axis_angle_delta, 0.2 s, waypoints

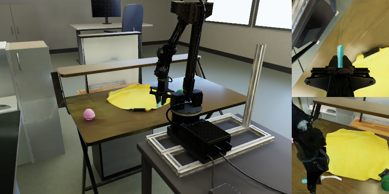R 188 -28 65, 5 0 -100, 80 60 4, 13. Camera -509 419 430, 81 -44 -39, -48 -88 0

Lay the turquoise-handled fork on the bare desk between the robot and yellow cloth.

position: -1.0 0.4 -3.4; rotation: 0.22 0.93 -0.28 2.5; gripper: 0.0
